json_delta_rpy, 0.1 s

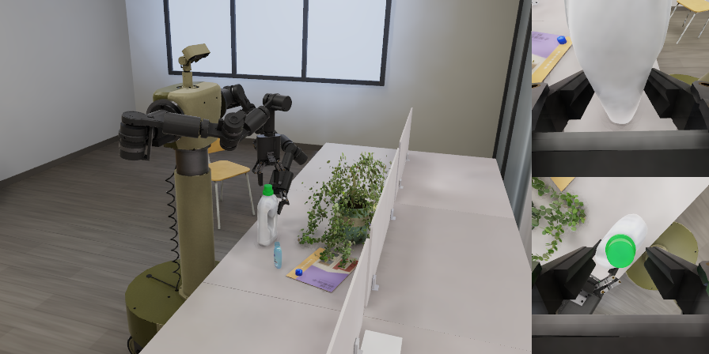R 336 24 275, 0 0 -100, -77 -64 1, 56. L 334 67 129, 0 -81 -59, -100 0 0, 53. Camera 941 -1679 958, -32 88 -34, 94 34 0

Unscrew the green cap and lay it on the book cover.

{"right": {"position": {"x": -0.5, "y": 0.0, "z": -4.8}, "grip": 0.75}, "left": {"grip": 0.18}}
